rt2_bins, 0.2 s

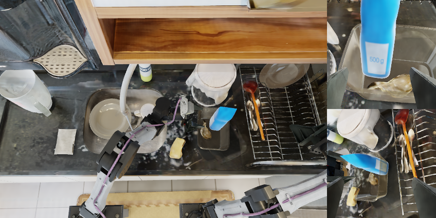R 259 -506 515, 92 19 -35, -4 -83 -56, 87. L 387 -217 289, -2 -100 -3, -100 1 2, 78. Camera 35 -47 1291, 36 -1 -93, -2 -100 0

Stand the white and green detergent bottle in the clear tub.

0 117 121 135 125 119 121 1 128 142 130 128 129 140 25
